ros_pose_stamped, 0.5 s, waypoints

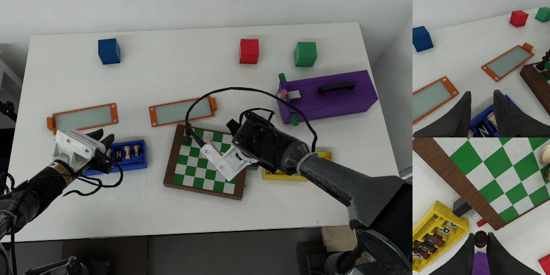R 269 -114 89, 25 -11 -96, 76 63 13, 12. L 303 229 112, 76 -46 -45, -51 -86 3, 23. Camera 0 -1 853, 37 -1 -93, -3 -100 0
right_pose: {position: {x: 0.2689, y: -0.1142, z: 0.0894}, orientation: {x: 0.429, y: 0.893, z: 0.006, w: 0.139}}
right_gripper: {position: 0.0118}
left_pose: {position: {x: 0.3029, y: 0.2286, z: 0.1119}, orientation: {x: 0.825, y: -0.215, z: 0.501, w: 0.151}}
left_gripper: {position: 0.0230}

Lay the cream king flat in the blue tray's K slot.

right_pose: {position: {x: 0.2554, y: -0.1680, z: 0.0773}, orientation: {x: 0.240, y: 0.917, z: -0.057, w: 0.314}}
right_gripper: {position: 0.0000}
left_pose: {position: {x: 0.2836, y: 0.0802, z: 0.1095}, orientation: {x: 0.798, y: -0.268, z: 0.507, w: 0.187}}
left_gripper: {position: 0.0239}
